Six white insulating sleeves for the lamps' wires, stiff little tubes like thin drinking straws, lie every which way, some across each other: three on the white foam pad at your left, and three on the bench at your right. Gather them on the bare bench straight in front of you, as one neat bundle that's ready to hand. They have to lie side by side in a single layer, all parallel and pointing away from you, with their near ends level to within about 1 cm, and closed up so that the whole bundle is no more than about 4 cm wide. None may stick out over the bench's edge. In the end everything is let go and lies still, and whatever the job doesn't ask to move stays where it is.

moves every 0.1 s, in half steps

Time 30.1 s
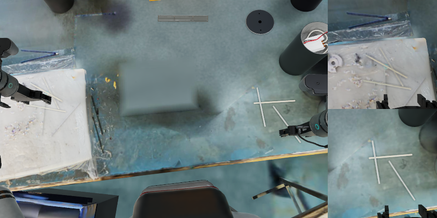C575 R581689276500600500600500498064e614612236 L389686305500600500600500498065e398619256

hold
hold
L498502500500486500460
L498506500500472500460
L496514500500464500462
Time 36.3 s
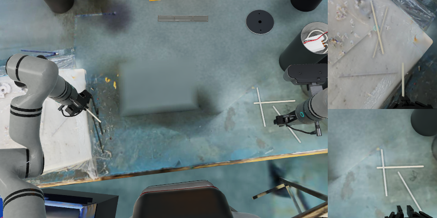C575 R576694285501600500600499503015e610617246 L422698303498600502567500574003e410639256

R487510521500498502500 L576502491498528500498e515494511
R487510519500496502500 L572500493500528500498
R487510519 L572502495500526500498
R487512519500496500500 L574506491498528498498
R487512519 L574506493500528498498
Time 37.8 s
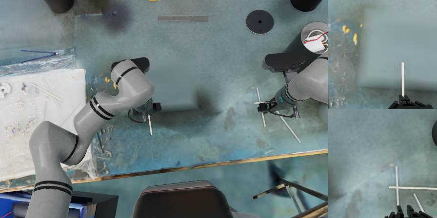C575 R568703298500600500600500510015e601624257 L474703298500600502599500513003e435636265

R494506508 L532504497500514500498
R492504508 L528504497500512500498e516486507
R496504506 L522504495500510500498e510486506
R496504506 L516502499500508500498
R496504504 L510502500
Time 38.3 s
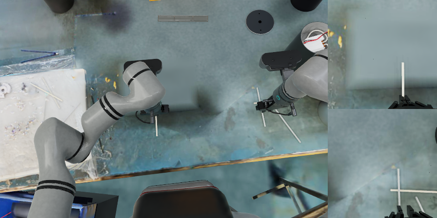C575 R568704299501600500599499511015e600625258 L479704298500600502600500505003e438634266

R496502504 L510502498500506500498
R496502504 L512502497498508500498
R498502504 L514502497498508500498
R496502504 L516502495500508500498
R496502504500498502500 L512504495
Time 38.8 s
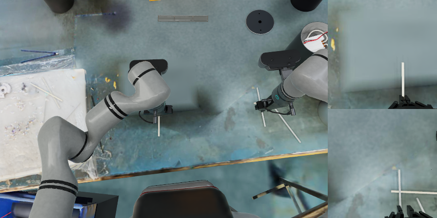C575 R567705299501600500599499511015e599625259 L482704297500600502600500499003e440634267

R498502504 L506502498
hold
hold
hold
R496518504 L510516500
R496538508 L520530501
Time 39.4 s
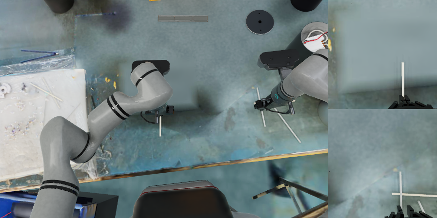C575 R567707301500600500599500512015e599626259 L483706298500600502600500499003e441634266

R496538506 L520532501
R496528504 L516526501
R498520502 L508516500
R500516500 L504510500
R500508500502500500484 L500506500500500500514e496490504
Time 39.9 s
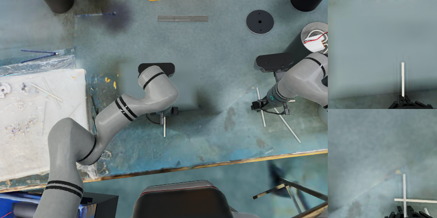C575 R566713301500600500599500512011e597630259 L486711298500600502600500498004e444635266

R500504500502500500485 L500502500500500500508e494488506
R500502498500500500493 L498492502500500500505
R500500500 L498488502
R500486500 L498480500
R500474500 L500472502
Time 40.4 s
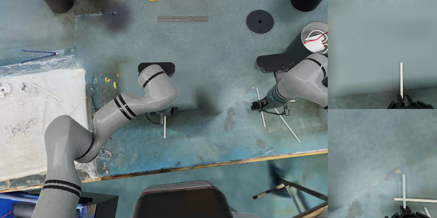C575 R566712301500600500599500511003e598629259 L486709298500600501600500498010e443633267

R496454502 L494466498
R490442500 L490462494
R492460502 L492476496
R498486500 L494492500
hold
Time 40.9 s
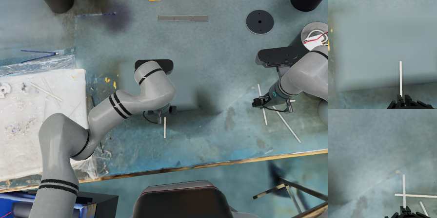C575 R565704301500600500599500512003e598626261 L485703297500600502600500498010e441631268

hold
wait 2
R486498499 L478498505502490500505
R470496497 L456494510504482502505
R454494496498500500497 L435492517504480504500
R450492496 L429490519504480502500
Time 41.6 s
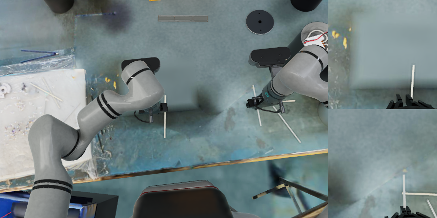C575 R559703300500600499600500510003e595626263 L476702299499600504600501509015e435632267

R452494498500500500497 L431490517504482502500
R452494496500502500497 L431490517504482502500
R450494494 L429490517504482502500
R452494496 L431492517504482502500
R452496496500500500497 L433492517504482502500
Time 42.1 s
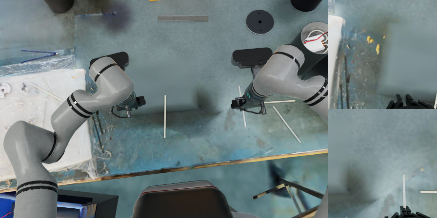C575 R547701299500600499600500508003e588627269 L459699303497600507597501524015e423632265

R450496496 L429492517504480502500
R452496496 L433494517504482504500
R452496496498500500497 L431496517504482504500
R450498496498502500497 L431494517504482502500
R452498496 L433494517504482502500
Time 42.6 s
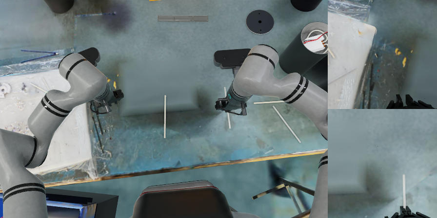C575 R536700298500600498600500506003e580628273 L444698307494599509593502538015e415631263

R454500496500502500497 L433496517504482502500
R452500496 L429498517506482502500
R452500496 L431500515504482502500
R452502496498502500497 L433500515504482502500
R452502494 L431500517504482502500
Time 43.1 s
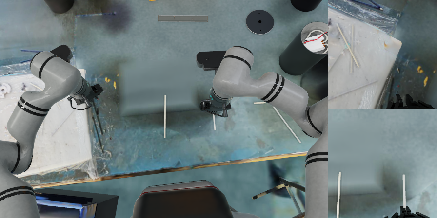C575 R524700297500600497600500504003e569629277 L426697311491599512585501553015e406630259

R454502494 L433500515504482502500
R452504494498500500497 L433502517504482502500
R450504496 L429504517504482502500
R452504496500502500497 L433504515504482504500
R452506496 L435504515504482504500
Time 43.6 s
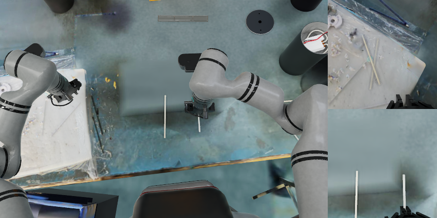C575 R512701296500600496600500502003e559629279 L409698315487598514575501566015e402629256

R448506494500502500497 L431504517504482502500
R450506494 L433504515504484502500
R450506496498500502497 L433506515506482502500e496502494
R450508496498502500497 L433508517506482502500e498502498
R452508496 L435510513502484502500
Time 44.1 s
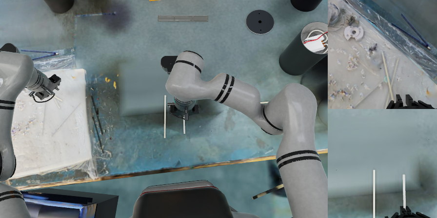C575 R501703295500600495600500500003e548629279 L392700319484597515564499577015e400628255

R458506494 L448506512502486502500
R466506496500502500497 L459500516504486502500
R472504497 L469502513504488502500
R476504499 L472500509504492502500
R480502499 L478500509502494500500
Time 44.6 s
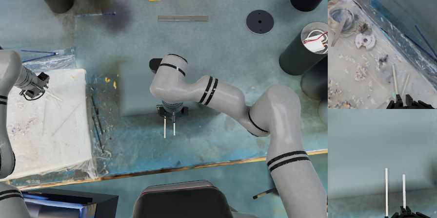C575 R494704294501600495600499499003e541629278 L383701321481597515556498583015e400626256

R486502499 L484500505
R490502500 L490498506502496502500
R490502500500502502497 L490498506
R488502501 L488500505502496502500
R488502501 L488500505502494500500
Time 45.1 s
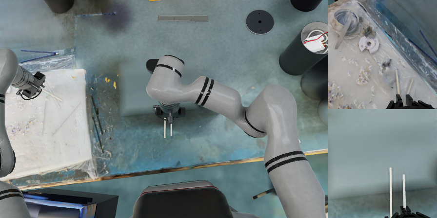C575 R492704294500600495600500498003e539629278 L380701322480597515552497585015e401625257

R490502500 L486500505
R490500500 L488500507502496502500
R492500500 L496498506
R494500500
hold
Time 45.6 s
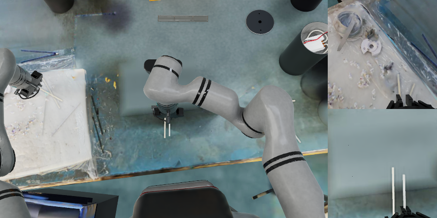C575 R490705294500600495600500498003e538629277 L378701322479596516550496587015e401625257

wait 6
R496514500 L494520502
R490528498 L490538504
R492532496 L492538502
R496528496 L496528504
R500518498 L498518504
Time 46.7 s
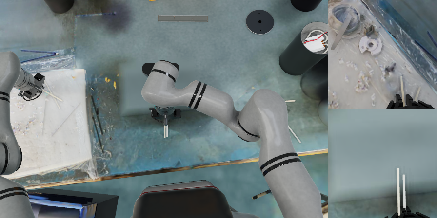C575 R488710294499600495600500499003e536631276 L376708323479596516550497587015e404627258

R500512498 L500514502
R502506500500502498514 L500506502500500500486
R502504500500502498507 L500506498500500498486
R502496500 L502504498500502498493
R502490498e504484508
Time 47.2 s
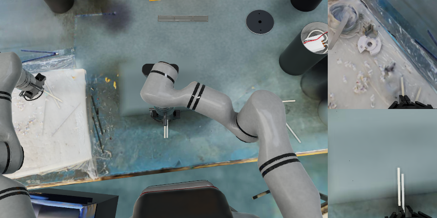C575 R488711293500600495600500498011e536631276 L376709323479596516551497586003e404627259

R502480498e506478510 L500488498
R500470502 L500476498
R506464498 L502456498
R512462493 L506442496
R510478496 L502462498
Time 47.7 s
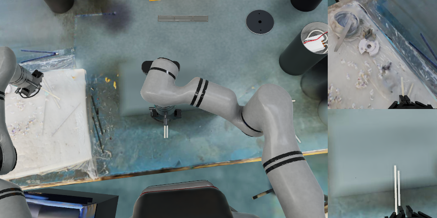C575 R489704293500600495600500498011e537627278 L378701323480597516551496586003e402624258

R506492500 L496488496
hold
hold
L496500498
L496500498
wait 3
R522498499500494500504 L520498495500508500498
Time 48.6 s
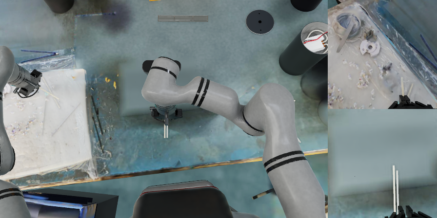C575 R490703292500600495600500499011e539626278 L379700323480596516552496586003e401624257

R544494496500490500500 L544496492500518502498
R564494497500490500500 L561498485500520502498
R570492499500490500500 L569500481498520500498
R570494499500490500500 L567502481498520500498
R568494499502490500500 L569500483500518500498
